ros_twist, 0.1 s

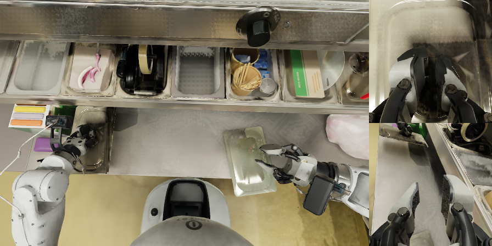R 282 -162 310, 30 95 -10, 88 -24 40, 28. L 375 381 99, 75 -6 -66, 1 -100 10, 9. Camera 239 24 762, 26 1 -97, 3 -100 0

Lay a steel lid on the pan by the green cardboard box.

right_twist: {linear: {x: 0.000, y: 0.000, z: 0.000}, angular: {x: 0.00, y: 0.00, z: 0.00}}
right_gripper: {position: 0.027}
left_twist: {linear: {x: -0.123, y: 0.037, z: 0.146}, angular: {x: -0.31, y: -0.04, z: -0.38}}
left_gripper: {position: 0.000}
